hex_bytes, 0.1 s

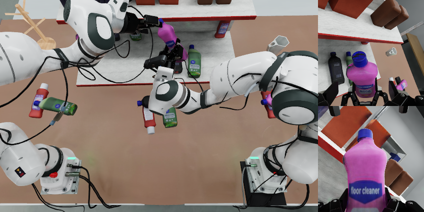R 63 723 602, 23 -10 97, 69 -68 -24, 64. L -21 628 596, 73 59 36, 68 -68 -27, 88. Camera 1044, 0 93 36, 100 0 0

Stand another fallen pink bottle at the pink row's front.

7FD7FF804800800800BB88018028048087F8805000
